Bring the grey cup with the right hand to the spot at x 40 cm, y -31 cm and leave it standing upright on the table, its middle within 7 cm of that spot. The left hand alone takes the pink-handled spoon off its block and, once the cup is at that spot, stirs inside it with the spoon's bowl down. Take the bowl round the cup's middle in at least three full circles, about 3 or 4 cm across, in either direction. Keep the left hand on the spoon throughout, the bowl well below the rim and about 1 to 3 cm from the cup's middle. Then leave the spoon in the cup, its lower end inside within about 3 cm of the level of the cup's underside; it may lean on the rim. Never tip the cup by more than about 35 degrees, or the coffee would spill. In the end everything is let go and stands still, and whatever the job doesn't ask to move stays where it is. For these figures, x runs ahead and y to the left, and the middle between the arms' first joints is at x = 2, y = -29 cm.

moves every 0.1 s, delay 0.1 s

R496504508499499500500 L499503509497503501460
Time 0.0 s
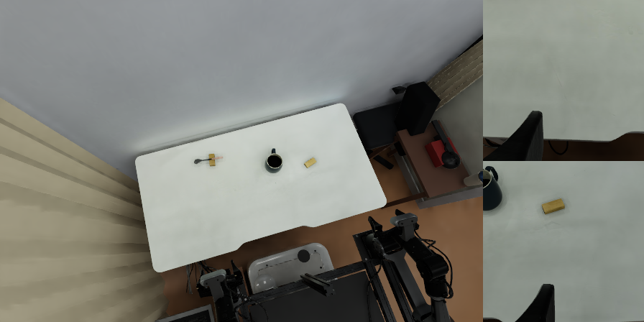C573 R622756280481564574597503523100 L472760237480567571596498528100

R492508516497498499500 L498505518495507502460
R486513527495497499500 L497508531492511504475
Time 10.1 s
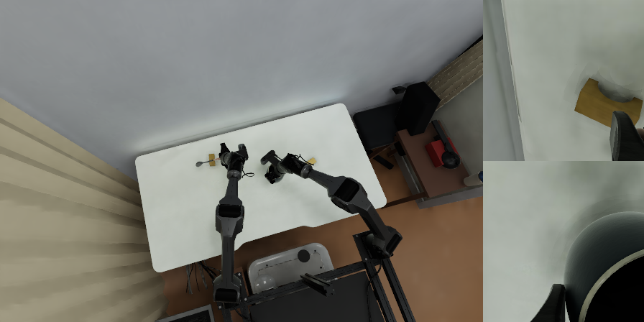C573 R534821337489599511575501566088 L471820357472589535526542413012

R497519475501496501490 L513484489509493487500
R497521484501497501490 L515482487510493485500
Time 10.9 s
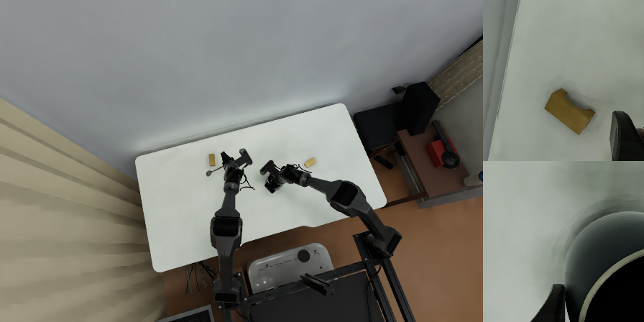C573 R533828329487598512571501570088 L481807346492587549549546426012

R501505497500500500513 L522481483511493484500
R502502496500500500510 L525481483511494484500
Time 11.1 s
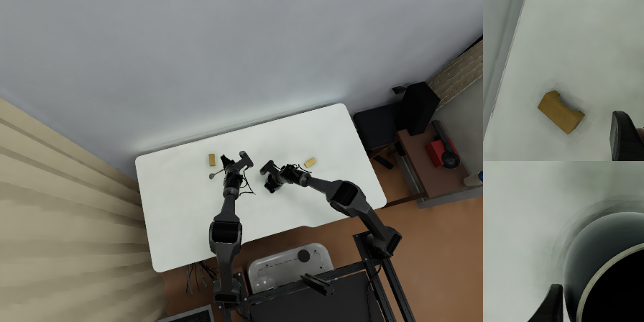C573 R532826330485598513571501570099 L484803342498584554557546432012

R506503493 L527481483511495484500
R510492490500500499500 L527481483511495484500
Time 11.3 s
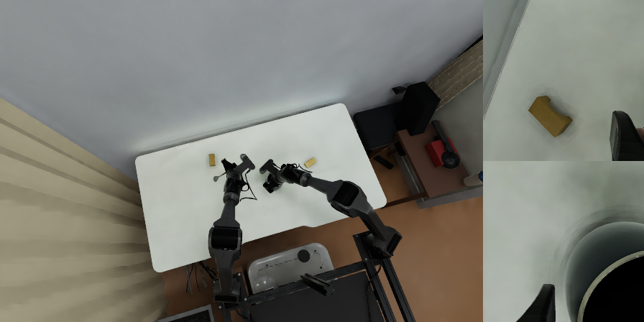C573 R532826331484598514571501570099 L487800339502582557561545435012

R513481487501500501500 L527482483511495483500
R516473485502499503500 L525484485510496485500
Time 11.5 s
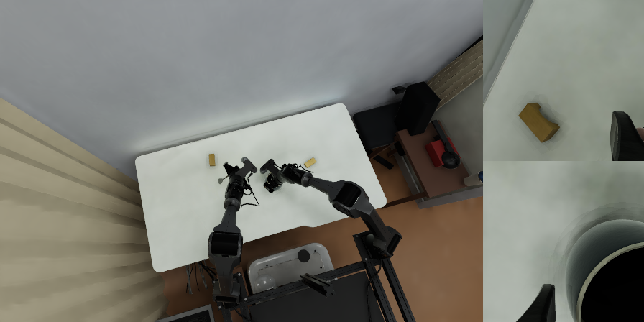C573 R532822330483597515571502570099 L491797336507578562566543439012

R517471485504499504500 L522486488508496486500
R518471484504499505500 L520487489507497488500
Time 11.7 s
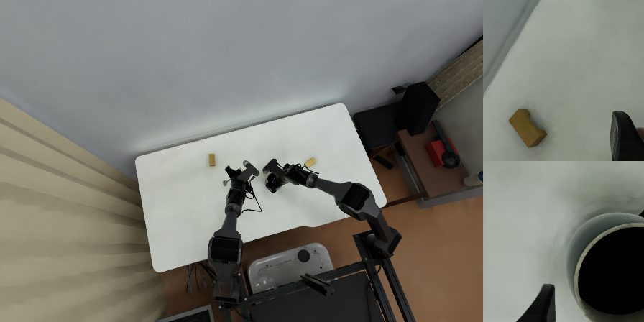C573 R534815329480596517571502570099 L494795333511575565571540442012

R514484487502499503500 L515491493506498491500
R516485486503499503500 L515492493506499492500
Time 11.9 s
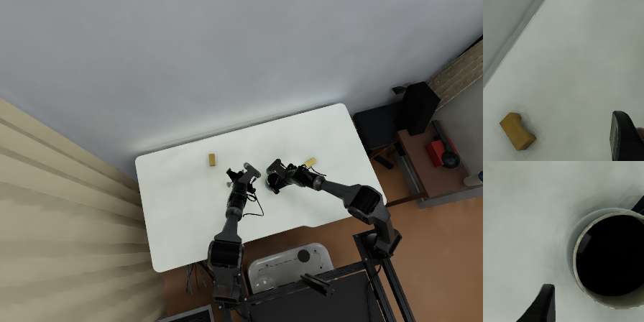C573 R536809327476595521571503571099 L497793331514572568575538445012

R520483484503498503500 L517492492506499491500
R523477481504498504500 L519490490506499489500
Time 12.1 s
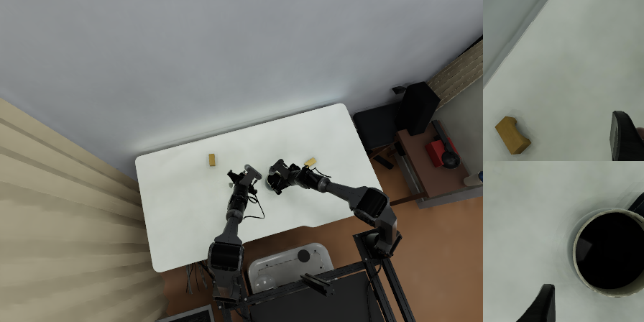C573 R537804326472593523570503571099 L499792330516570569576536446012

R517486486503498503500 L515492493505499491500
R518487485503499503500 L515492493505499491500
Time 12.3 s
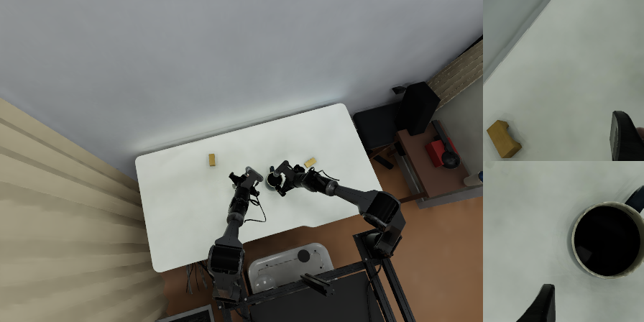C573 R540798324469591526569504572099 L501790328518568571578534448012

R522485483504499504500 L517491492505499491500
R526480480505499505500 L520490490506499489500
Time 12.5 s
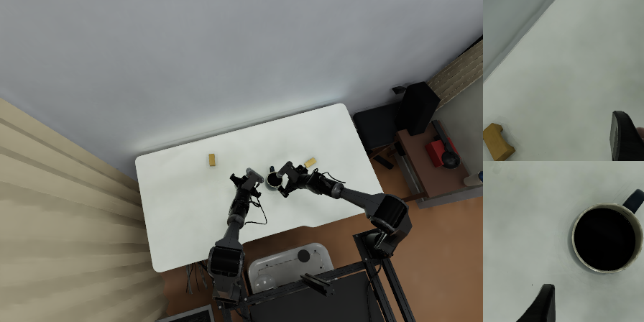C573 R543793321465589529569504572099 L503789326521565573580531449012

R520488485503499503500 L516492494505499491500
R521489484503499503500 L515492494505499490500
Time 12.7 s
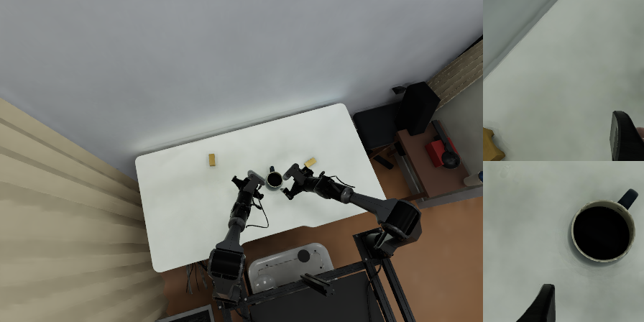C573 R545789319461587531569504573099 L505788325523563574581529449012

R524488482504498503500 L517491492505499490500
R529483479505498504500 L520490490505498488500
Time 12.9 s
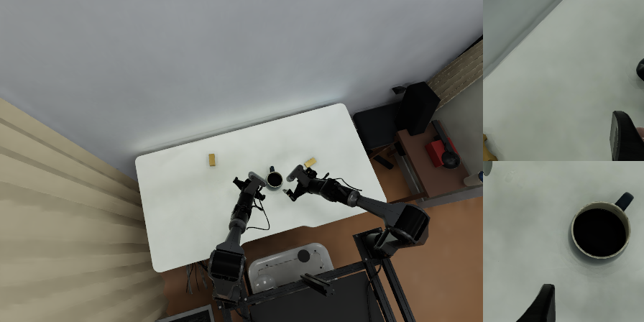C573 R548784317457584534568504574099 L508786323526560576583526451012

R522491484503499503500 L516493493505499491500
R523492484503500503500 L515492493505499490500
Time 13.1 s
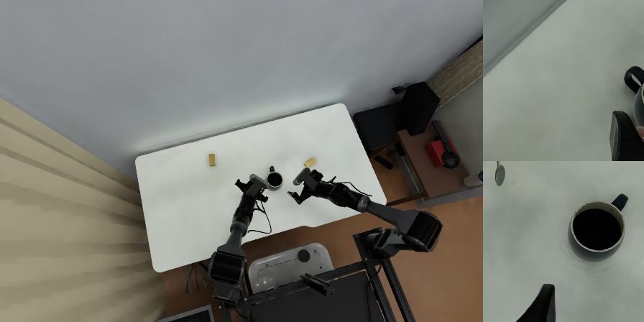C573 R551780314455581536567504574099 L510785322528558577584524451012

R526490482504500504500 L516492492505499490500
R530486479505500505500 L519490490505499488500
